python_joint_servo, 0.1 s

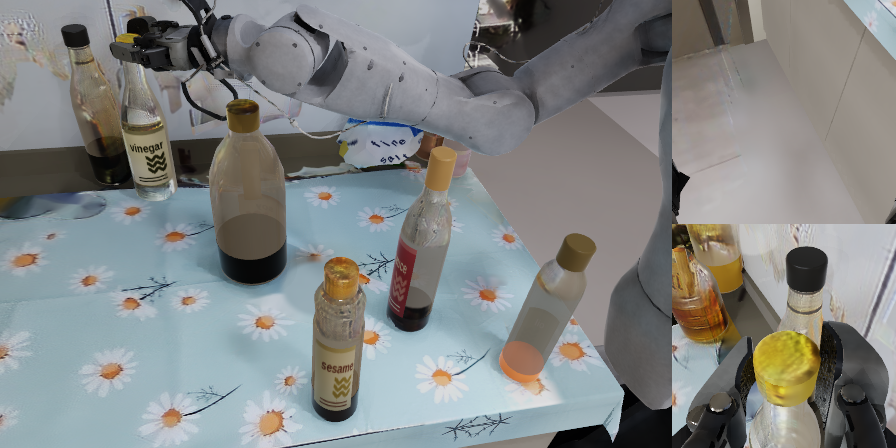R joints -25 -90 87 -57 -100 28 33, 757 -338 253, 88 -46 -13, -46 -89 0, 35. L joints 95 -73 -148 -117 14 -50 -71, 356 451 180, 90 -36 -25, -37 -93 2, 121. Camera 633 402 546, -19 -74 -65, -98 20 6
right.servo_j([-0.437, -1.565, 1.510, -0.998, -1.747, 0.480, 0.575])
right.gripper.move(0.035)
left.servo_j([1.657, -1.273, -2.587, -2.042, 0.251, -0.864, -1.241])
left.gripper.move(0.121)

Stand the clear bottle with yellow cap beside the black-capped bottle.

right.servo_j([-0.434, -1.562, 1.510, -1.006, -1.748, 0.480, 0.572])
right.gripper.move(0.000)
